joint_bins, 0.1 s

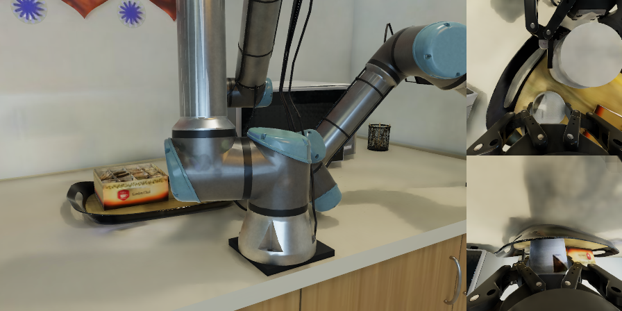R joints 160 -30 80 -197 -131 24, 326 379 59, 83 38 -42, -41 91 1, 81. L joints 68 -82 134 -142 -90 -46, 423 377 21, 0 0 -100, -41 91 0, 73. Camera -603 833 372, 85 -47 -23, -49 -87 0

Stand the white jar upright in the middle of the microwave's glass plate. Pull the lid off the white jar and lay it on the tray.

128 128 128 128 128 128 122 128 128 128 127 128 128 97
